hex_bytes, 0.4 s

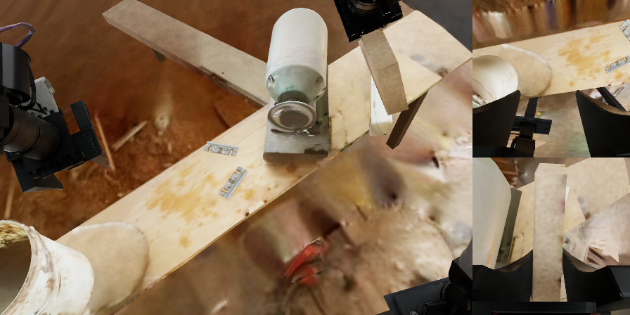R 187 420 510, 18 72 67, 94 -33 10, 37. L -345 441 259, -14 93 34, 92 -1 40, 85. Camera 670, -13 85 51, 99 15 0

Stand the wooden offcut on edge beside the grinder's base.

6636AC9D691E7C9B4CFFF800800800800800800043
